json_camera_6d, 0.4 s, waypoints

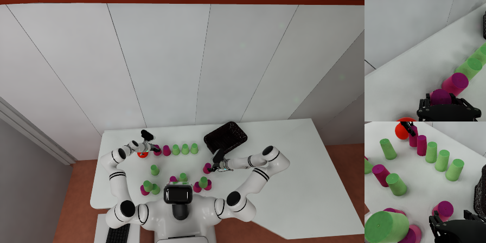R 198 293 1369, -38 23 90, 59 -69 42, 61. L -187 189 1479, 32 12 94, 80 49 -34, 45. Camera 1431, -2 -54 -84
{"right": {"position": [0.198, 0.293, 1.369], "rotation": [-0.711, -0.692, -0.125, 0.594, -0.686, 0.421], "gripper": 0.061}, "left": {"position": [-0.187, 0.189, 1.479], "rotation": [0.501, -0.864, -0.057, 0.804, 0.489, -0.338], "gripper": 0.045}}

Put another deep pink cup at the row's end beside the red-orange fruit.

{"right": {"position": [0.179, 0.307, 1.408], "rotation": [-0.708, -0.695, -0.127, 0.593, -0.682, 0.428], "gripper": 0.062}, "left": {"position": [-0.186, 0.197, 1.489], "rotation": [0.503, -0.863, -0.055, 0.804, 0.490, -0.338], "gripper": 0.036}}
